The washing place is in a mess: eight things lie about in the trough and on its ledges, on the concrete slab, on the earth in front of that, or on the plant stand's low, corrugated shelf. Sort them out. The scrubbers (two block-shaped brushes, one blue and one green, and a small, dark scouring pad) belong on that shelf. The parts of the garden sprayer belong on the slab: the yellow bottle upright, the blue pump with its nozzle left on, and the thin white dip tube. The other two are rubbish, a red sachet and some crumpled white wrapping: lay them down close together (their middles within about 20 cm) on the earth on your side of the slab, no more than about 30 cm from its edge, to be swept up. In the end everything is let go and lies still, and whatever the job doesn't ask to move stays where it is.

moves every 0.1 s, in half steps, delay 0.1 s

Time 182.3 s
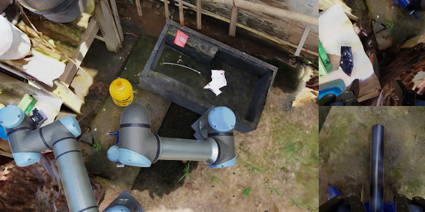C577 R448930283499598517400500494053 L370805284484598491568504427064

hold
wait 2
R501482498
R500466497
R502426497
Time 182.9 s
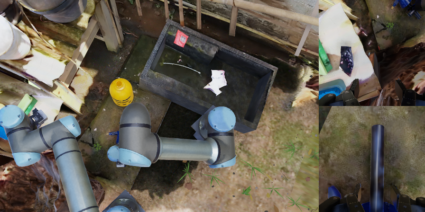C577 R449928283499598517400500494053 L370805284484598491568504427064

R504402498
R524388535499504502500
R540398570497506500500
R559420608494508501500
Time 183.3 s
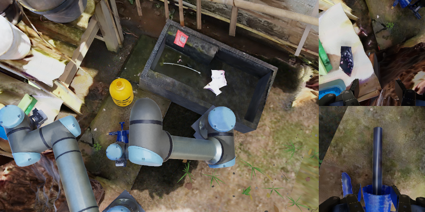C577 R452910289500599517400500496053 L370805284484598491568504427064

R560436617494506501500
R566452626496508502500
R564454625496508502500
R566460626496508502500
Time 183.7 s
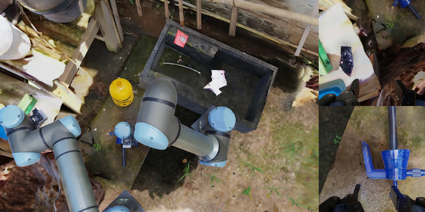C577 R464900311500599514400500501053 L370805284484598491568504427064

R566460626496508502500
R566462626497508500507
R566462626497508500507
R567464627497508500510
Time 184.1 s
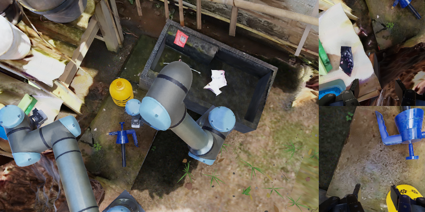C577 R476893335500599512400499506060 L370805284484598491568504427064

R569466626496508502500
R569468626498510503506
R570468624498510503500
R571470625499510502506
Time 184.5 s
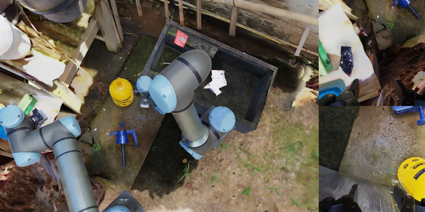C577 R489887358499599510401498512066 L370805284484598491568504427064

R571472625499510502500
R571474630499510504506
R572474628499510504500
R574476629499510504506
